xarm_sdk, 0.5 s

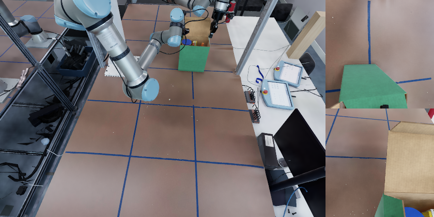R 476 30 295, 14 61 -78, 99 -4 14, 0. L 695 30 297, -14 -28 -95, 0 -96 29, 1. Camera 421 -1128 995, -4 57 -82, 100 7 0
right.set_servo_cartesian([475.9, 30.0, 295.2, 169.9, -37.9, 93.7])
right.set_gripper_position(0)
left.set_servo_cartesian([695.2, 30.0, 297.4, 163.2, 7.9, -2.4])
left.set_gripper_position(7)

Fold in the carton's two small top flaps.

right.set_servo_cartesian([509.7, 28.4, 267.3, 169.7, -37.8, 93.8])
right.set_gripper_position(1)
left.set_servo_cartesian([662.1, 31.9, 267.6, 163.3, 8.1, -2.3])
left.set_gripper_position(8)
